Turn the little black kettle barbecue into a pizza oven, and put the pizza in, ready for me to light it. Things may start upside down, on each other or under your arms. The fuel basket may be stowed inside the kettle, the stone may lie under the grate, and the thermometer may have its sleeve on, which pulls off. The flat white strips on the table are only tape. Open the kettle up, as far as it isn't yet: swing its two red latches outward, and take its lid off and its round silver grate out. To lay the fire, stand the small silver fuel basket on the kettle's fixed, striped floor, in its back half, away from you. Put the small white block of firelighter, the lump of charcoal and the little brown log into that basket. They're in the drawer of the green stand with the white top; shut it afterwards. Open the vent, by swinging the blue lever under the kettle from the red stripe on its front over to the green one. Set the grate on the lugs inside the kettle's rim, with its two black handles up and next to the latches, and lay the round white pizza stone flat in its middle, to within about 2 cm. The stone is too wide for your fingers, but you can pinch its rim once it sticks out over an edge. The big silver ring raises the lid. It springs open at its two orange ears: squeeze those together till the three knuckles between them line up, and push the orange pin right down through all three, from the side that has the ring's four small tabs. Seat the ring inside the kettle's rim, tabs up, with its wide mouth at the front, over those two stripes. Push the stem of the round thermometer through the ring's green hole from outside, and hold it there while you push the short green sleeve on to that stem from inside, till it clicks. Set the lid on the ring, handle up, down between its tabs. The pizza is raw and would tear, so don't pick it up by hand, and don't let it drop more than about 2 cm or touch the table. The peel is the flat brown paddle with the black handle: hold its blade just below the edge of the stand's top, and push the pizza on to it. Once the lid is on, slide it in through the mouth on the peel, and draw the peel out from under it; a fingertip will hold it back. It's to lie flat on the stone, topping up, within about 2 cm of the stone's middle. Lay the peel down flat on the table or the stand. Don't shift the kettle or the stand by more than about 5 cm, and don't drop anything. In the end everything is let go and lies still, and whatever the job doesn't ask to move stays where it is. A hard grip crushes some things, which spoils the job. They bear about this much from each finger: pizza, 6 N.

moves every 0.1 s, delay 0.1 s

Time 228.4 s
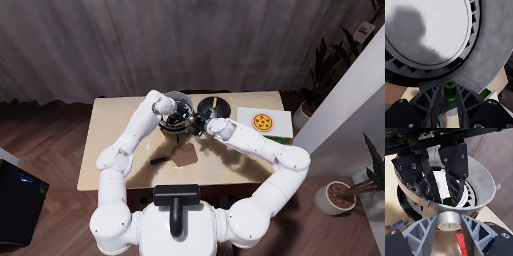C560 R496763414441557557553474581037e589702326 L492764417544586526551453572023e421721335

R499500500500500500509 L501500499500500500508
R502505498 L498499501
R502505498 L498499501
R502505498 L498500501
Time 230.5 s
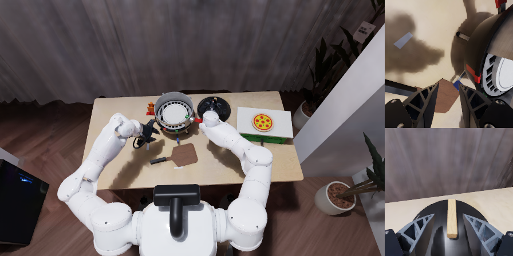C560 R530782452514549586599500484041e563723336 L453776394544586526551453572027e389728308

R501508497 L497499502e502504498
R501506497 L498499502e502504498
R501506497 L499499502
R501506497 L498499502
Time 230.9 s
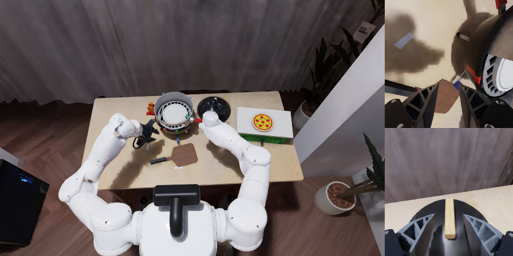C560 R530783452514550586599500484041e562723336 L453776394544586526551453572027e389729308

R501506497 L498499502
R501506497 L498499502
R500505497 L498498502
R500503498 L499499501
R500502499
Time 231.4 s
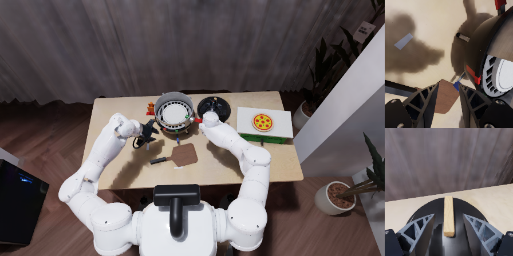C560 R530784451514550585599500484041e562723336 L453776395544586526551453572027e389729308

R499502499
hold
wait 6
R502504508
R503507514499501501500
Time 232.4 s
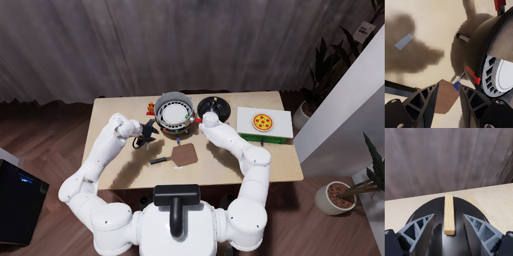C560 R529785452513551585599500484041e561724336 L452776395544586526551453572027e389729308

R504507515
R503501511
R503500508
R503501509
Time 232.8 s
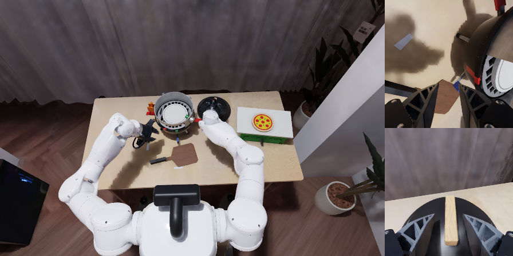C560 R530788456514552584599500483041e555724338 L452776395544586526551453572027e389729308

R503501509
R503501508
R503500508
R502501508
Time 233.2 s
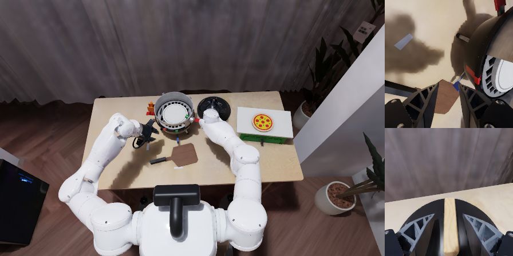C560 R531790459514552584599501483041e551724338 L452776395544586526551453572027e389729308

R503500507
R502499504500500499460
R502497502500500499460
R500496502501500500472
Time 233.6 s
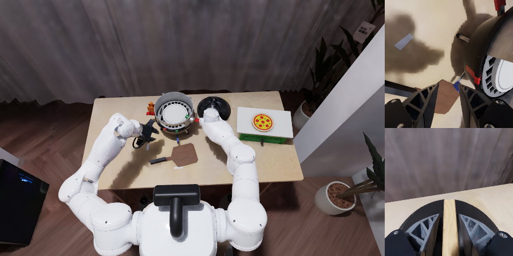C560 R531791460514552584599500483016e548724339 L452776395544586526551453572027e389729308

R500497502501500500485
R500497502501500500485
R500497501500500500485
R500497501
R500497502
R500497502
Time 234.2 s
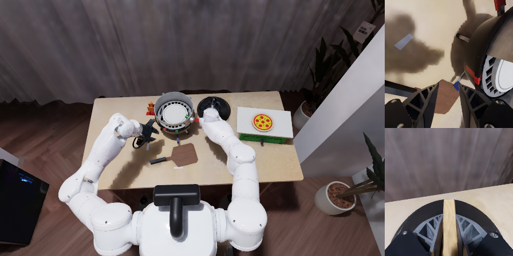C560 R531791460514552584599500483016e548724339 L452776395544586526551453572027e389729308

R500497502
R500497501
R500497501
R500497502
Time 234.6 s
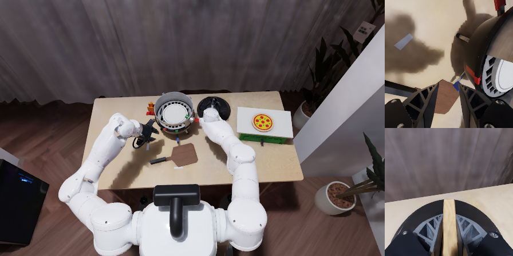C560 R531791460514552584599500483016e548724339 L452776395544586526551453572027e389729308

R500497502
R501497502
R501497501
R501497501
R500497502
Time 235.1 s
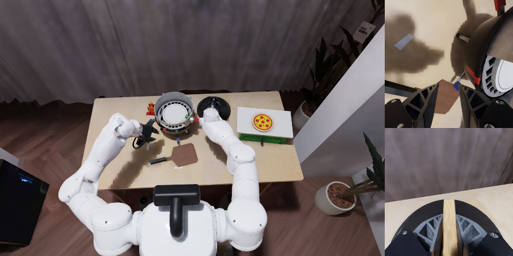C560 R531791460514552584599500483016e548724339 L452776395544586526551453572027e389729308

R500497502
R500497502
R500497501
R500497501
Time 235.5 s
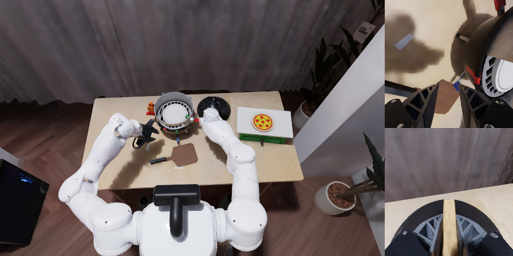C560 R531791460514552584599500483016e550723339 L452776395544586526551453572027e389729308

R504473502
R508449503
R509430505
R504430503503499501490
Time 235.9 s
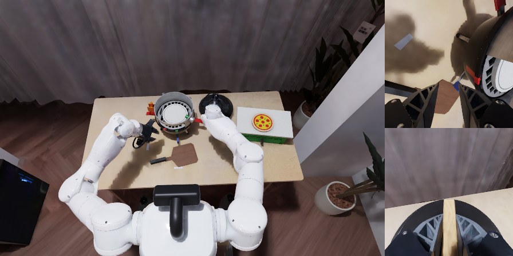C560 R535774459515553583598499483016e559718339 L452776395544586526551453572027e389729308

R496432498
R489432495
R479433492
R476434491
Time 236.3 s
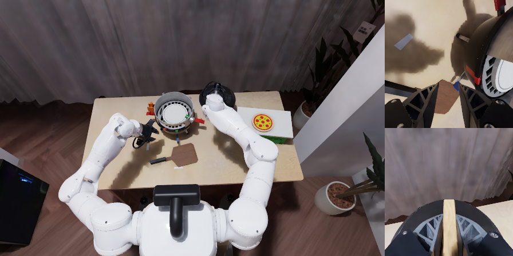C560 R531750456515553584598499483016e566710340 L452776395544586526551453572027e389729308

R471437489e499487503
R469438488502498501490e495489505
R465441487501496501490
R465442486501495501490
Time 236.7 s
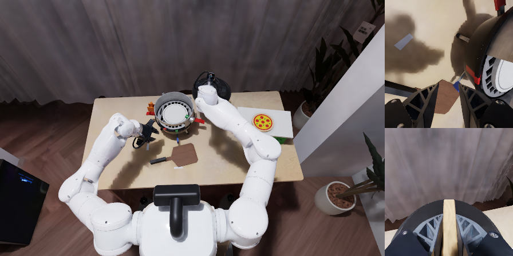C560 R521731451513553584599499485016e565705341 L452776395544586526551453572027e389729308

R462444485502494501490
R460446484502493501490
R457449483502491501490
R456450482502491501490
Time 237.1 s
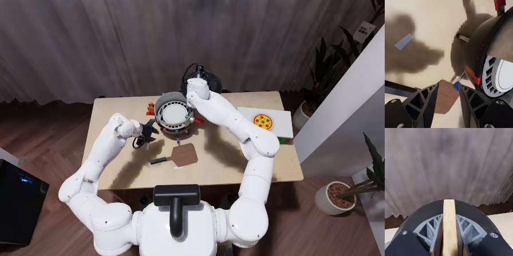C560 R503710442503553584600500496016e560698344 L452776395544586526551453572027e389729308

R454468482502488500490
R451484483502484500490
R460518487501483500490
R468541492501484501490
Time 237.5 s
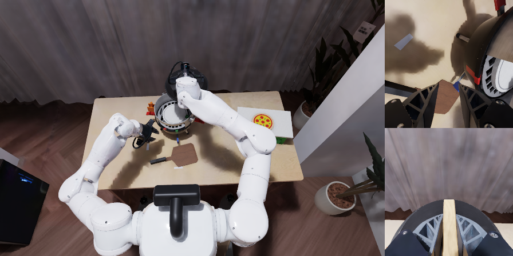C560 R486706437486551585599500516016e558698344 L452776395544586526551453572027e389729308

R474557494500488500490
R473556493501490500490
R475547493501492500490
R479541494500495500490
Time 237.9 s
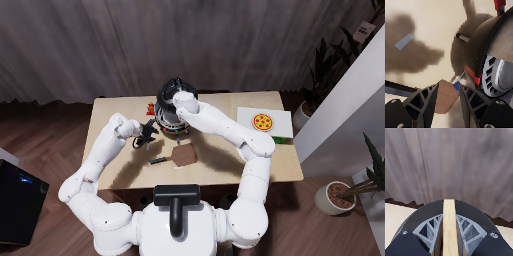C560 R476729434474551582595500530016e559705343 L452776395544586526551453572027e389729308

R486526497500497500490
R491517498
R497505501
hold
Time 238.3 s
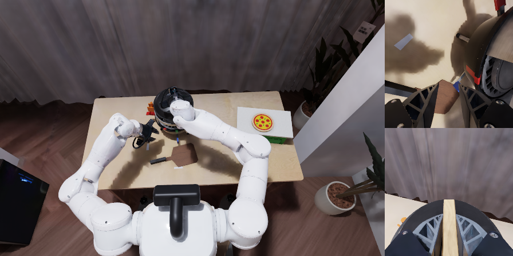C560 R472737433472551581594500533016e558709343 L452776395544586526551453572027e389729308

R501497501
R500497501
R500497501
R500497501
R500497501
R500497501
R500497501
R500497501
R500498501
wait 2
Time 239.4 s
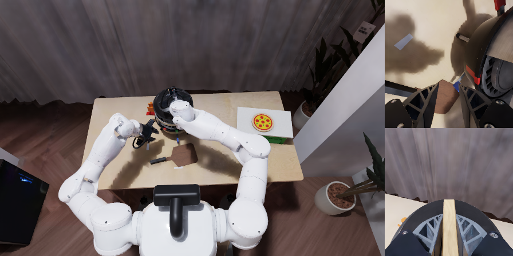C560 R472737433472551581594500533016e557709343 L452776395544586526551453572027e389729308

hold
R501506498500500496490
R501511496499500493490
R500511496499500494490
R500508499
R501508500
